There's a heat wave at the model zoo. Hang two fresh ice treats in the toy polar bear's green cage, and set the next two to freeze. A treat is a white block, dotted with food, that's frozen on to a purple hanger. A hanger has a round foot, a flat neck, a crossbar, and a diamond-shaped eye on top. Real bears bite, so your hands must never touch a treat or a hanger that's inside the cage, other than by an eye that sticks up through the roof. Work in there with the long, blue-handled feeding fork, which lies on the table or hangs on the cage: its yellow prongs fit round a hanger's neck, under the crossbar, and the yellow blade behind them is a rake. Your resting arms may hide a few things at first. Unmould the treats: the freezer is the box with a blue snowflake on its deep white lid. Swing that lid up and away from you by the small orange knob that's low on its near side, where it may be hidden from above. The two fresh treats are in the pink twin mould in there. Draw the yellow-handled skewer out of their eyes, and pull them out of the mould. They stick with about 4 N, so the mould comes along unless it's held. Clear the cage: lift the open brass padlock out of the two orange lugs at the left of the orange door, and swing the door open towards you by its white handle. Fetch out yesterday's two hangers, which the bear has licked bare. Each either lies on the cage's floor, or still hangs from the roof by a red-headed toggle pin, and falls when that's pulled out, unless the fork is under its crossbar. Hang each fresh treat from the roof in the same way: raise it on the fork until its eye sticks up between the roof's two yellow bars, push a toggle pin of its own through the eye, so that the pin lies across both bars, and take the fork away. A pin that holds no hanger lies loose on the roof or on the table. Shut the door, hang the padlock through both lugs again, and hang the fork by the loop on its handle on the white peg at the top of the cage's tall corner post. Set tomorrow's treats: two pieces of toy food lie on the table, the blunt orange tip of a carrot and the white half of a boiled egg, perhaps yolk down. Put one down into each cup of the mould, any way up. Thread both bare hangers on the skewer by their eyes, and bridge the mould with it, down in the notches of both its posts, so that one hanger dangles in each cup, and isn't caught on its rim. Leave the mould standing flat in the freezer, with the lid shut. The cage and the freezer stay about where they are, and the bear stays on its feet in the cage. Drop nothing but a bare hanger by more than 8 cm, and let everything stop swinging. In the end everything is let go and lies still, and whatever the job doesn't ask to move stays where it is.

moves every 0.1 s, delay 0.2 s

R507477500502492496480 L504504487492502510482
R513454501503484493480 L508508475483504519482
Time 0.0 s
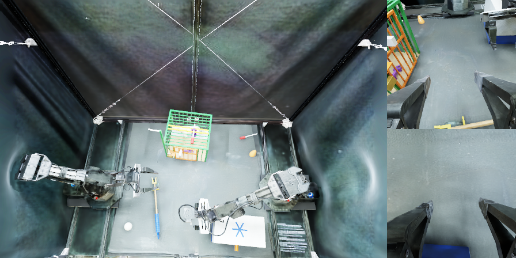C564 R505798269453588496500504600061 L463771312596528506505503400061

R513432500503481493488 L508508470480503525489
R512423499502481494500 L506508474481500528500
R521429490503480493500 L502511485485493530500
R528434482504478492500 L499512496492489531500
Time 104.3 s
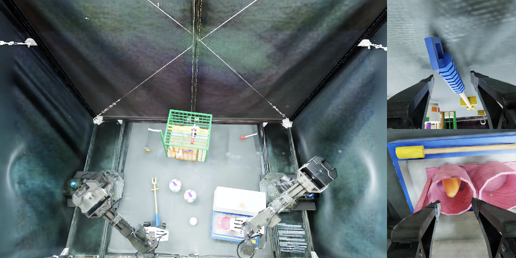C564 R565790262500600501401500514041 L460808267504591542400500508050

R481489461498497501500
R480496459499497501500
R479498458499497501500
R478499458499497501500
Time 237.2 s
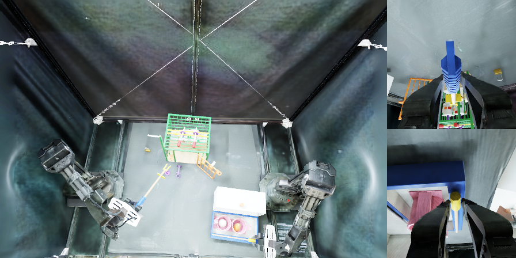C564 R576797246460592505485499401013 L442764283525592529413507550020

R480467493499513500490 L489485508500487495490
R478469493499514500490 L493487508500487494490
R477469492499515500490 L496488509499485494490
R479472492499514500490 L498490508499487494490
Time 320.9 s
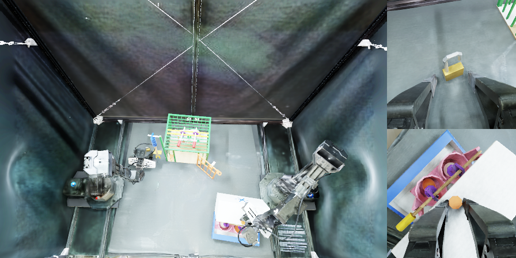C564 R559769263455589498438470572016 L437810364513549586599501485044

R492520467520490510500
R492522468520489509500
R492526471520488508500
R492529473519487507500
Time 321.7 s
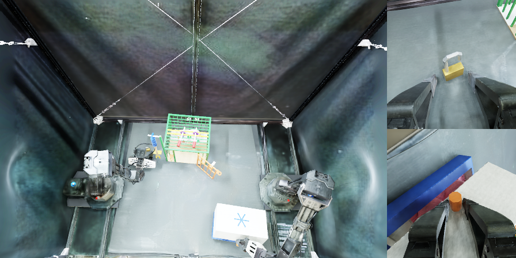C564 R556788244438575525432433531016 L437810364513549586599501485044

R495513493507494503500
R495511494506494502500
R495509495505495502500
R496506496501497502500
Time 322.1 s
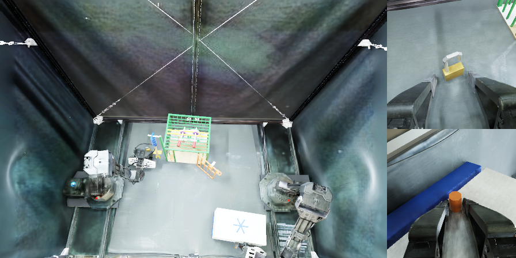C564 R555795241435570529431429517016 L437810364513549586599501485044

R496506496500498502500
R496506497501498501500
R496508497502498501500
R496510497503498500500
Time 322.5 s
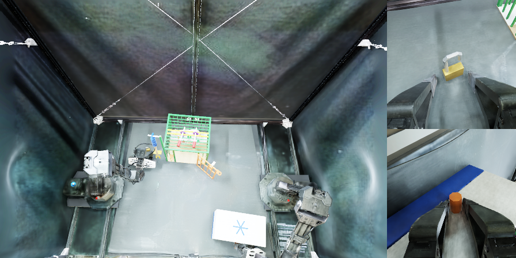C564 R555797241433568530431428510016 L437810364513549586599501485044

R496511497503497500500
R497510499502497500500
R498509499
R499509499
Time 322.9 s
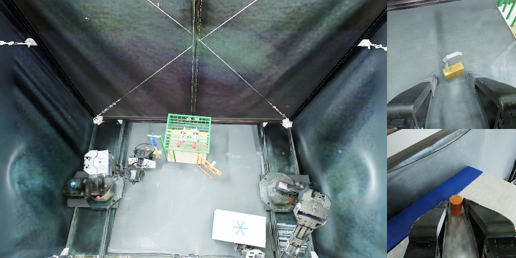C564 R554797240432567532432427508016 L437810364513549586599501485044

R499509500
R499509500
R499509500
R499508500
R499508500
R499508500
R499508500
R499508500
R499508500
R499508500
R499508500501498499525
R499508500501498499525
R499504501500499500515
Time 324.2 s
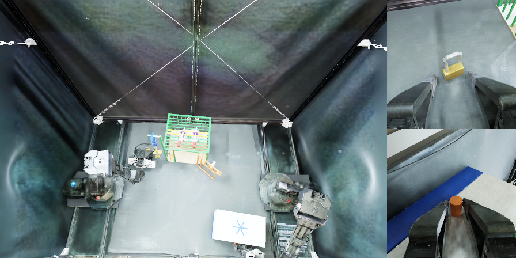C564 R554798240432567532432427508021 L437810364513549586599501485044

R498498502
R498498503
R499498502
R499498502
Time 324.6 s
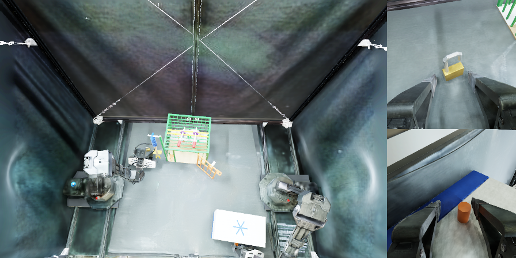C564 R554800239433568530431428507040 L437810364513549586599501485044

R499498501
R499498501
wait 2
R511489494
R522481489
R530468481495500498500
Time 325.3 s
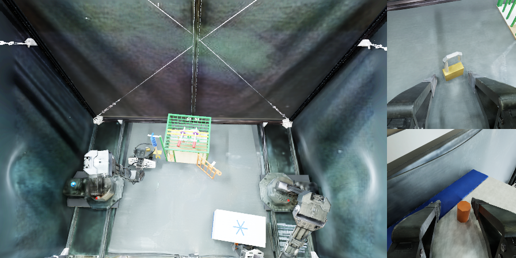C564 R554800240433567531431428506040 L437810364513549586599501485044

R533460475491501496500
R532453474485503494500
R532449474481505492500
R527448482479505491500
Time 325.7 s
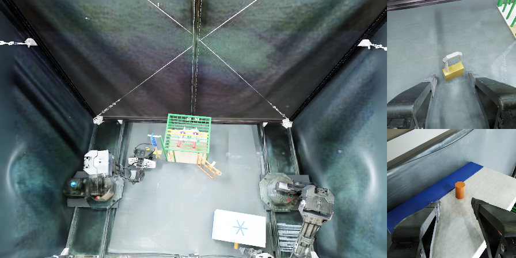C564 R564790236435570529429430512040 L437810364513549586599501485044

R524448490479505491500
R512455512480506491500
R502461529482506490500
R493472538486505492500
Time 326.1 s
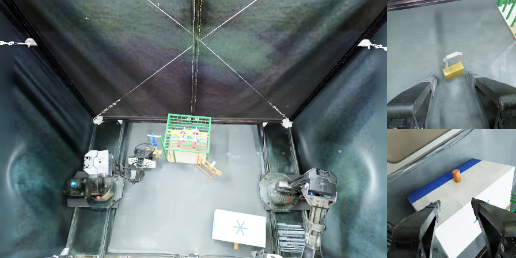C564 R573772232444582516425443532040 L437810364513549586599501485044

R490481538489504493500
R491487535491503494500
R495493520494502496500
R494493521495502496500
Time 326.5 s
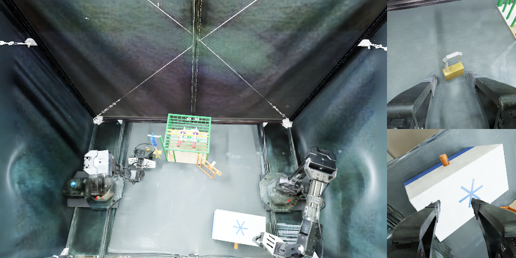C564 R571761246453588504423456546040 L437810364513549586599501485044

R494492524494501495500
R490489532493503494500
R492492521495503496500
R493493520495502496500
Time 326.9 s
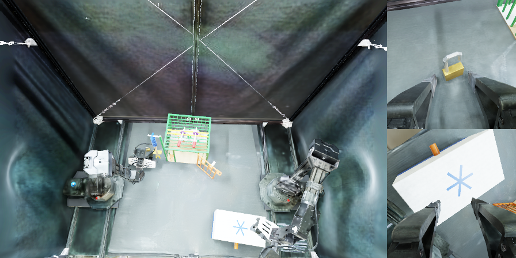C564 R569757256457590499422464551040 L437810364513549586599501485044

R493492524495501495500
R489489533494503495500
R492493521495502496500
R492492520495502496500
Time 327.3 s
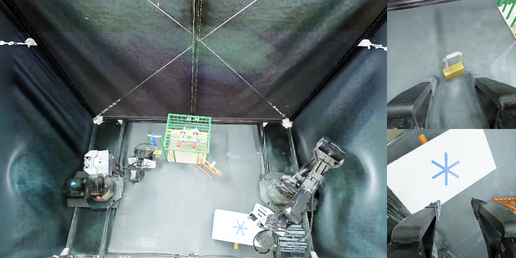C564 R566753266461592494422471556040 L437810364513549586599501485044

R491490523496501496500
R488487531495503496500
R490489519495502497500
R489487518495501497500
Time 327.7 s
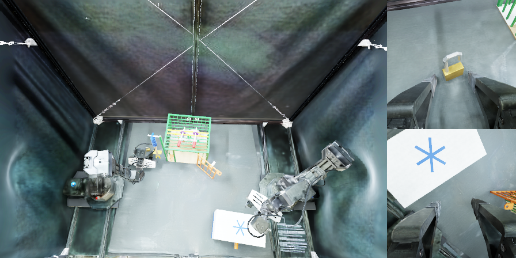C564 R564750277465593491423477559040 L437810364513549586599501485044

R487485521495500497500
R484483530494502497500
R487488520495502498500
R487489520496502498500
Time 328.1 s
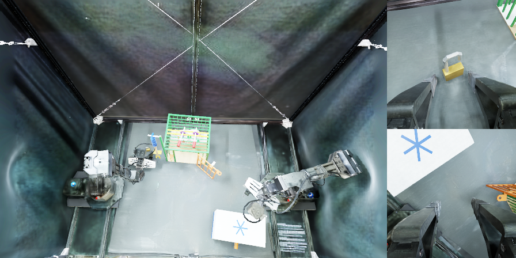C564 R562746287468594488423482561040 L437810364513549586599501485044

R485486522495500497500
R483484532495501497500
R486489522496501498500
R486489521496501498500
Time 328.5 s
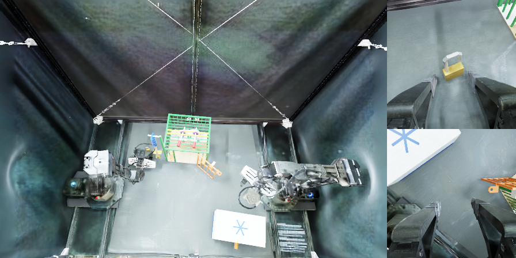C564 R560742297471595485424486564040 L437810364513549586599501485044

R484486524496499498500
R483484534496501498500
R486489523496501499500
R486489523496500500500
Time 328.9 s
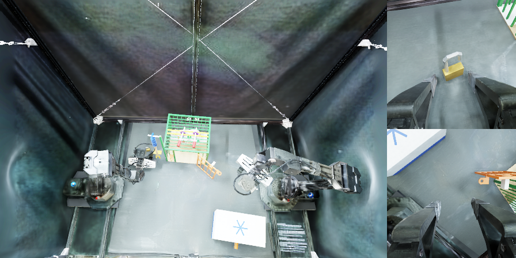C564 R557738306474595483425491566040 L437810364513549586599501485044

R484487527496499500500
R483484535496500499500
R486489525
R482495524
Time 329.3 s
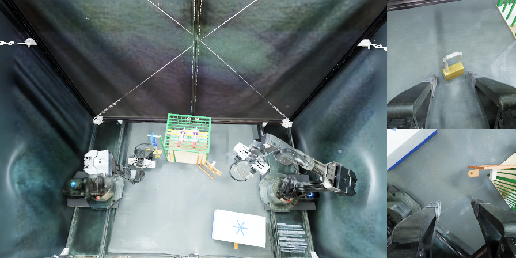C564 R555734317475595481426494567040 L437810364513549586599501485044

R477499528497499500500
R475500534496500499500
R474512525497500500500
R472524514
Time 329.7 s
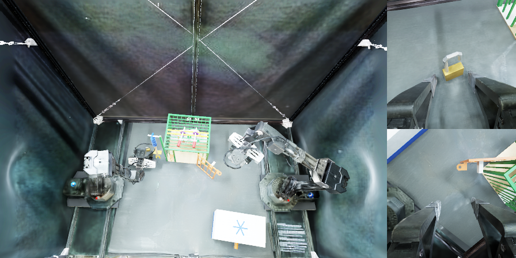C564 R550732326477595480427497568040 L437810364513549586599501485044

R470531506498499501500
R471537501
R472540498498498500500
R474538497
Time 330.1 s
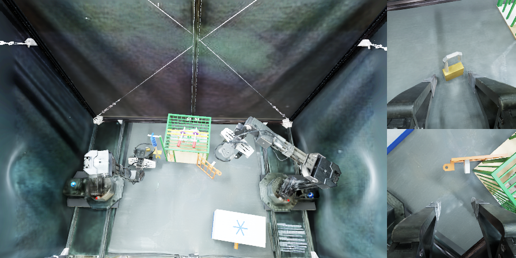C564 R543739333477595479428498570040 L437810364513549586599501485044

R481528497
R483524497
R484522497
R485521497
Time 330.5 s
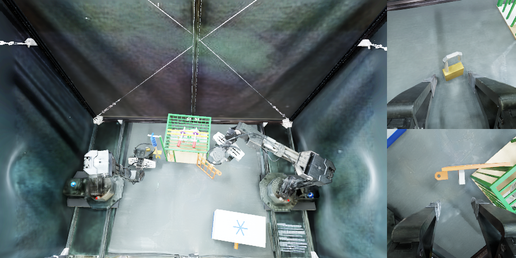C564 R536750333477595479428498570040 L437810364513549586599501485044

R487518497
R488515496
R489513496498498500500
R490512497
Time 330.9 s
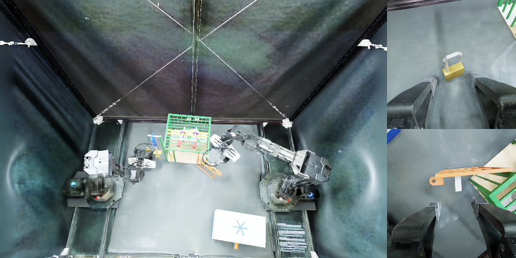C564 R533756333477595479428498570040 L437810364513549586599501485044

R491512497
R491511496
R490511496
R492508496
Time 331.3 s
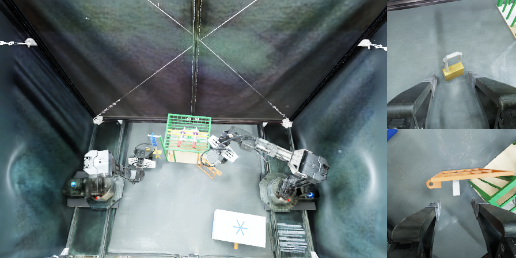C564 R532759333478595479428499570040 L437810364513549586599501485044

R493506496
R494503496
R494503496
R495503496
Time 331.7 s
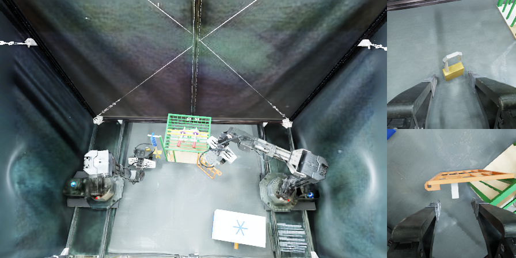C564 R531760332478595479428499570040 L437810364513549586599501485044

R495503497
R495502497
R496501498
R498499499
R498499500
